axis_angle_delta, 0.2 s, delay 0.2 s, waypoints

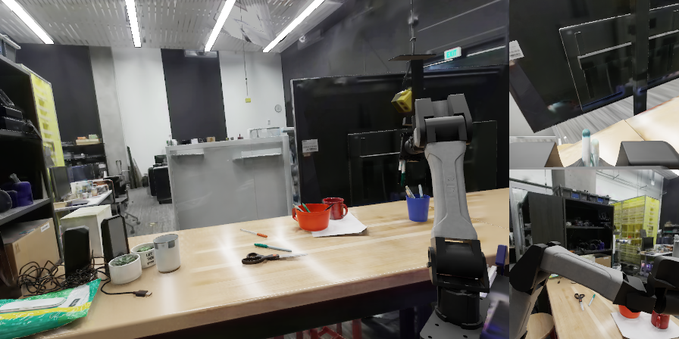R 280 -543 241, 60 -78 -15, -80 -58 -17, 16. Camera -109 558 359, 76 -64 -11, -65 -76 -8

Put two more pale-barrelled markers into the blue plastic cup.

position: -5.8 -1.6 0.6; rotation: -0.34 -0.70 -0.63 5.4; gripper: 1.0
